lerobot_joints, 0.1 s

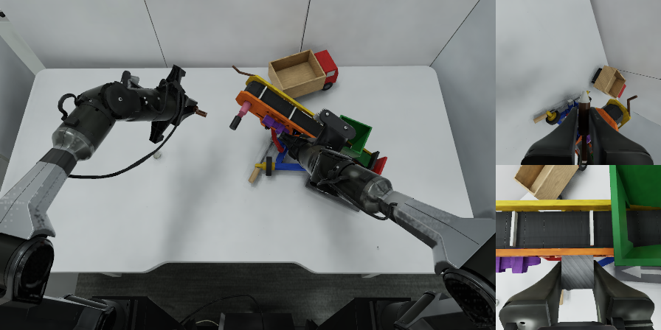R joints 40 96 -55 -44 29 105, 351 -113 142, 59 7 -80, -41 -84 -37, 30. L joints -13 94 -73 -30 39 -52, 409 134 226, 49 -43 -76, 66 -39 65, 13. Camera 2 -3 847, 40 2 -92, 1 -100 -2
{"right_j1.pos": 40.2, "right_j2.pos": 95.9, "right_j3.pos": -54.7, "right_j4.pos": -43.8, "right_j5.pos": 29.5, "right_j6.pos": 104.6, "right_grip.pos": 30, "left_j1.pos": -12.6, "left_j2.pos": 93.9, "left_j3.pos": -72.8, "left_j4.pos": -29.8, "left_j5.pos": 39.0, "left_j6.pos": -52.5, "left_grip.pos": 13}

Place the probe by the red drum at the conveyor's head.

{"right_j1.pos": 40.2, "right_j2.pos": 95.9, "right_j3.pos": -54.7, "right_j4.pos": -43.8, "right_j5.pos": 29.5, "right_j6.pos": 104.6, "right_grip.pos": 0, "left_j1.pos": -12.2, "left_j2.pos": 93.9, "left_j3.pos": -73.9, "left_j4.pos": -32.8, "left_j5.pos": 37.9, "left_j6.pos": -62.3, "left_grip.pos": 0}
